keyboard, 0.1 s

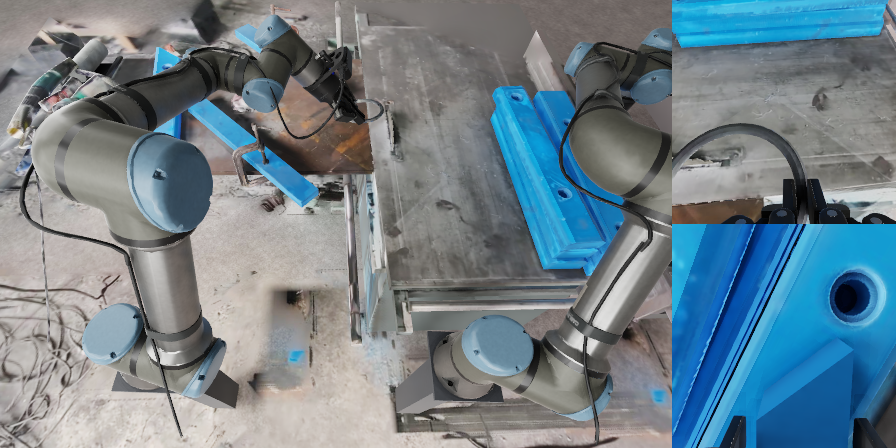R 780 803 814, -1 100 0, 89 1 46, 70. L 77 682 749, 68 73 -2, -4 0 -100, 11. Camera 955, 2 85 52, 100 -2 0

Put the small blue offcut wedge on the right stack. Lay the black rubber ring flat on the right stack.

L> d23 f2 s10 e3 x11
